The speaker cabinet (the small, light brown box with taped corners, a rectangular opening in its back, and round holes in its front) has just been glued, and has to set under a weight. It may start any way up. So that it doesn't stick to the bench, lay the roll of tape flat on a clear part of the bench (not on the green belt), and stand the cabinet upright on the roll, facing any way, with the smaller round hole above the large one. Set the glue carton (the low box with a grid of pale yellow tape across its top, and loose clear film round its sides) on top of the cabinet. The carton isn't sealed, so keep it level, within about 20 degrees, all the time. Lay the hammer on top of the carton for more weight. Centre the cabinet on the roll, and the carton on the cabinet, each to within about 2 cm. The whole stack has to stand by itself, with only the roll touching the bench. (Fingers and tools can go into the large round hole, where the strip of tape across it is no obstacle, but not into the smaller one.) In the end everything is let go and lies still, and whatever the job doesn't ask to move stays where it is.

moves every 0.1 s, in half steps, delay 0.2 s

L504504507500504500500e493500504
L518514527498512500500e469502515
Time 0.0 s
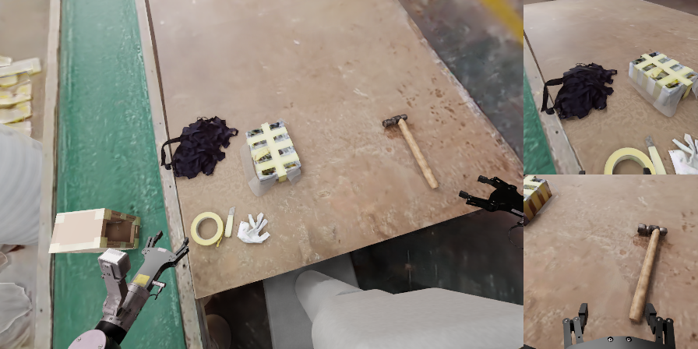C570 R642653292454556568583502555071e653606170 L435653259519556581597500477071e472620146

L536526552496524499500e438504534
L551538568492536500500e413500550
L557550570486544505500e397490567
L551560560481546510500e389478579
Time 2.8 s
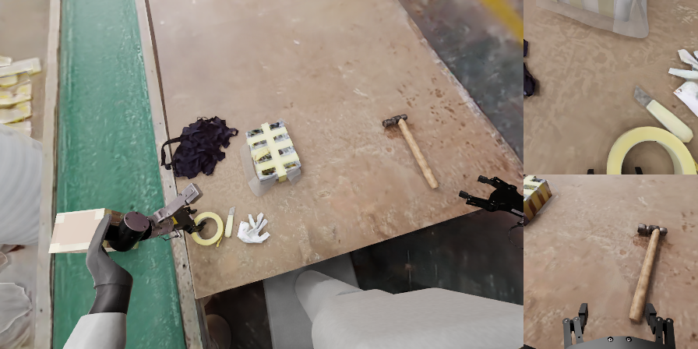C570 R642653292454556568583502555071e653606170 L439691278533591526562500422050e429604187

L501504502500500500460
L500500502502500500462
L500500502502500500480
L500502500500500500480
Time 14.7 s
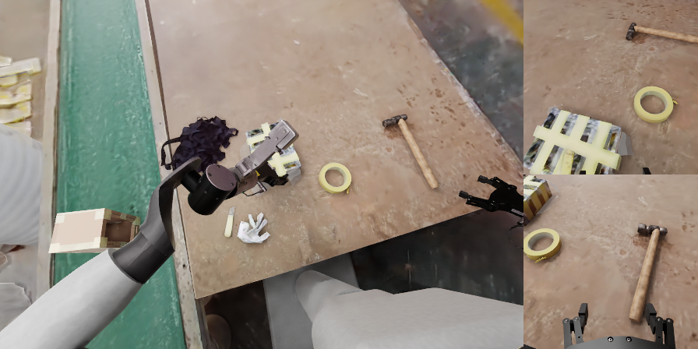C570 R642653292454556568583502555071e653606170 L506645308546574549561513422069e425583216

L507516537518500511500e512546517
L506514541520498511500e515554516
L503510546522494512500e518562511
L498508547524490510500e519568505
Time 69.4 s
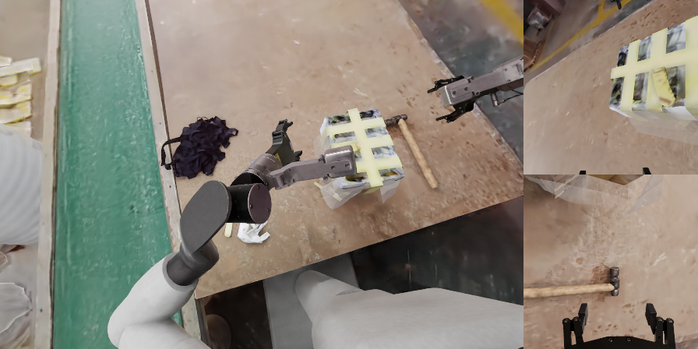C570 R619631346482592534466462586071e668563254 L516620314542556572533564431069e439620218

R529530559529468474500e498518510
R523532549525464473500e498520510
R517536539521460472500e498520508
R510544527517458475500e498522508
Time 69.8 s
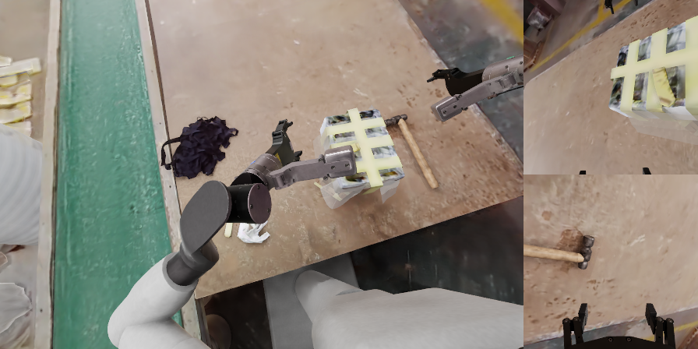C570 R626636360489585552439454564071e668567255 L516620314542556572533564431069e439620218

R506550516511456474500e498522508
R506558501506456475500e499522506
R502564490502456476500e499522504
R506570477496458476500e499522504
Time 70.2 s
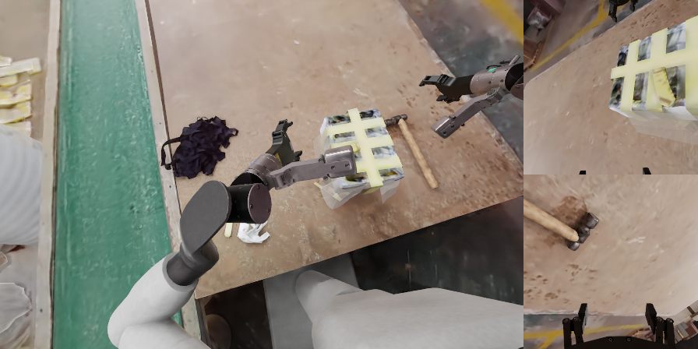C570 R627644365487581557414463534071e667571257 L516620314542556572533564431069e439620218

R508574467491460477500e499520504
R512576460489462479500e500520502
R518574455486466480500e500520502
R523572450485468480500e500518502
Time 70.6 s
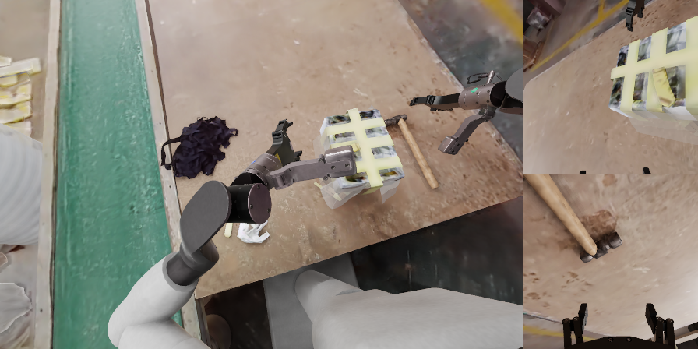C570 R629659359486586549402480506071e667575258 L516620314542556572533564431069e439620218

R526566447482472481500e500518502
R527560449481478485500e500516500
R526552453483482485500e500514500
R525544457484484488500e500512500
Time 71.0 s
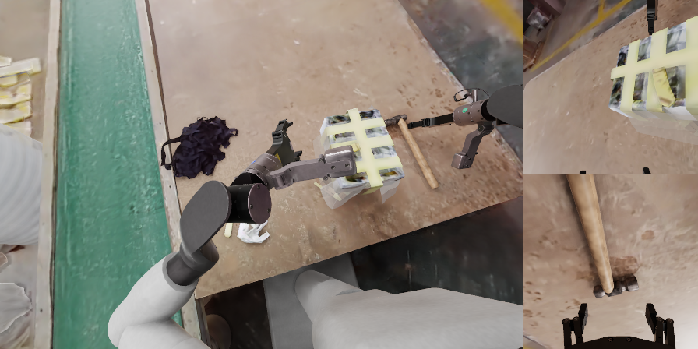C570 R634672348489593535401494486071e667578258 L516620314542556572533564431069e439620218

R521534464488488491500e500510498
R519524474491492494500e500506498
R510514484495496497500e500504500
R506506493e500502500
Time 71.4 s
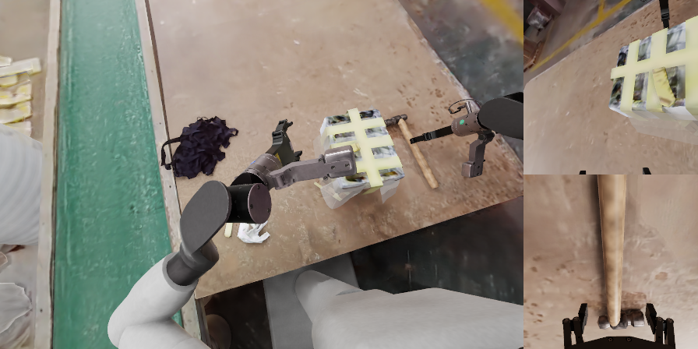C570 R638679341493596526403499477071e667580258 L516620314542556572533564431069e439620218

R503504497
R501502496
R500502498
hold
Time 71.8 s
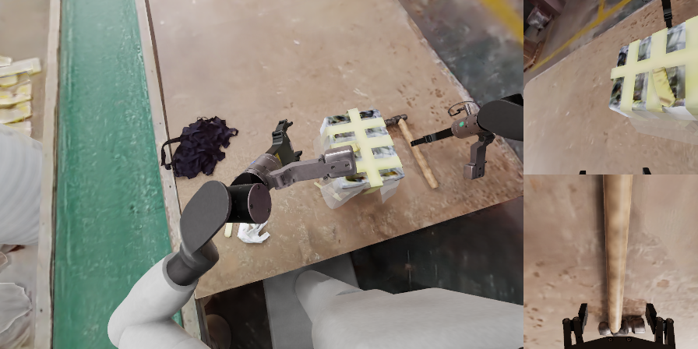C570 R639680340494597525403500477071e666581258 L516620314542556572533564431069e439620218

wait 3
R500512500500498500492
R500524502500498500492
R500528502498498500494
R500530502
R500530506
R501524504
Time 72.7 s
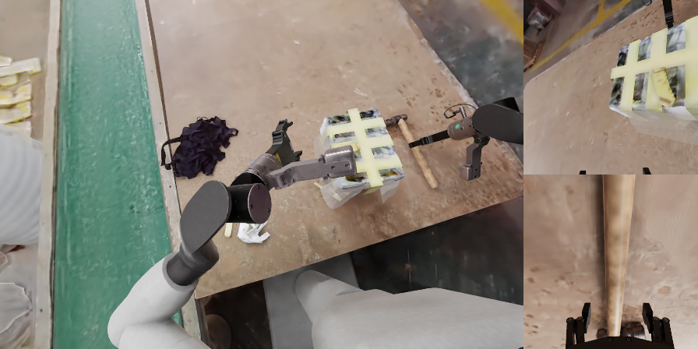C570 R638684341493597525403499476063e665582260 L516620314542556572533564431069e439620218

R501524504
R500528506
R500524502
R500522502
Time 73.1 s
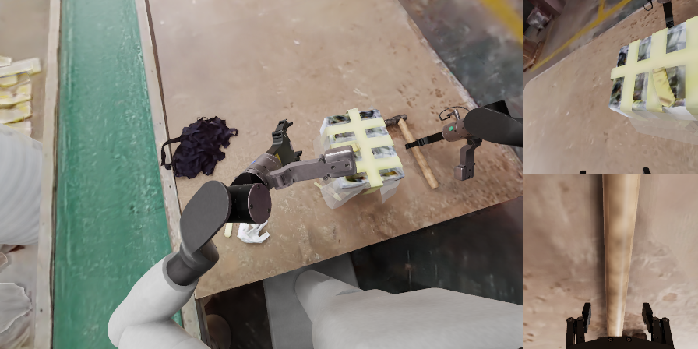C570 R638689343493597525403499476063e663584262 L516620314542556572533564431069e439620218

R501524504
R501516502500500498460
R502506500500500498460
R500502500500500500460
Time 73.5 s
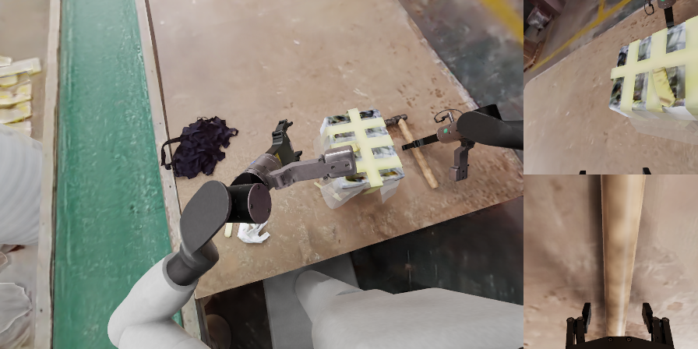C570 R638693343494597525403500476051e662585264 L516620314542556572533564431069e439620218

R498502500500500500468
R498502500500500500477
R498502500500500500477
R498502500500500500477
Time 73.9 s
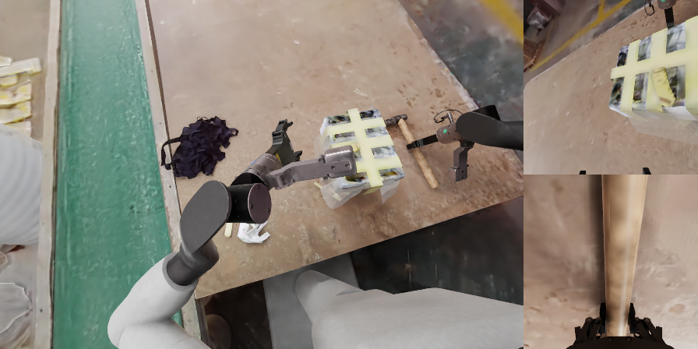C570 R638693343494597525403500476024e662585264 L516620314542556572533564431069e439619218

R498484500
R498468500
R495438503
R492414508
R480400505
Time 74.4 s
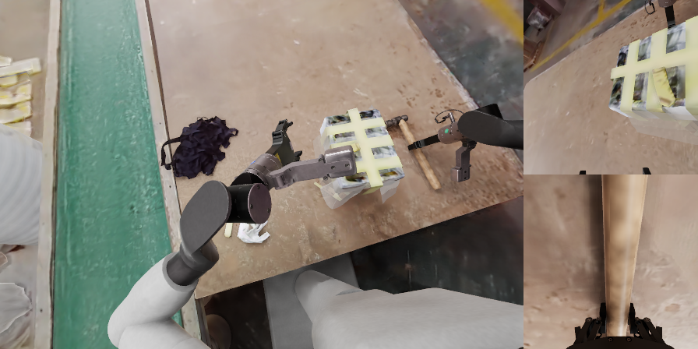C570 R638689341495597523403501476024e663583262 L516620314542556572533564431069e439619218

R471398499
R466398496
R464398495
R466398496
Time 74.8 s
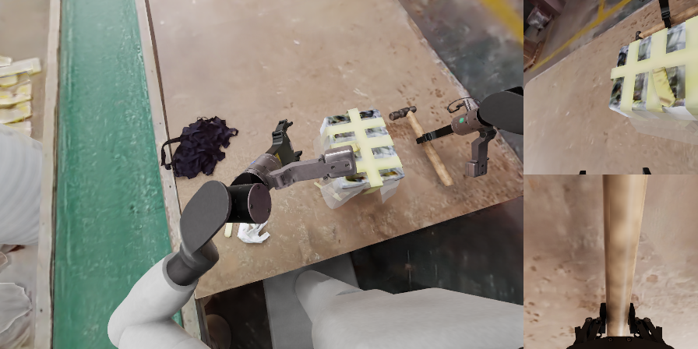C570 R634670339495597523403500476024e667578257 L516620314542556572533564431069e439619218

R466398496
R467398494e505464489
R465398493e502460490
R468396494
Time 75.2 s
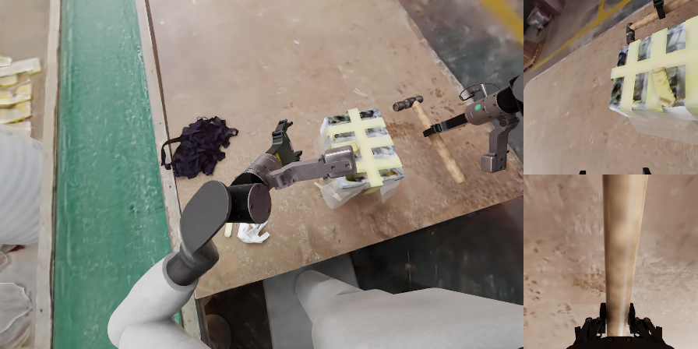C570 R627652335494597523403499476024e669573254 L516620314542556572533564431069e439619218

R468398494
R469400492
R467400492
R474418496
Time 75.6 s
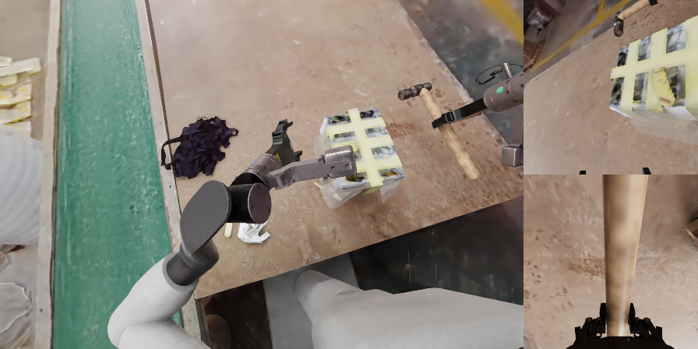C570 R621633332494597523403499476024e669567253 L516620314542556572533564431069e439619218

R480436497
R490464499e495468497
R495484505e497478497
R503490505
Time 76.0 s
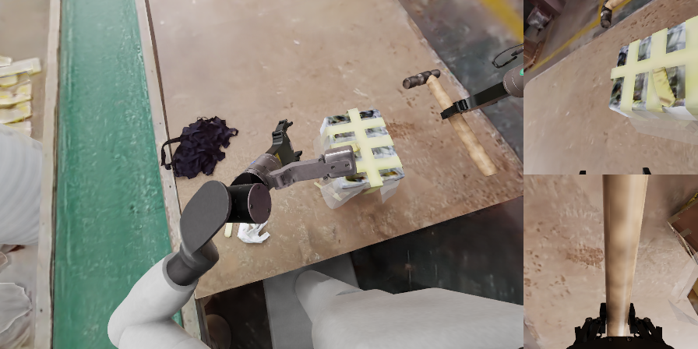C570 R616622330493597524403499476024e668562253 L516620314542556572533564431069e439619218

R499492504
R499492504
R499494504
R500496502
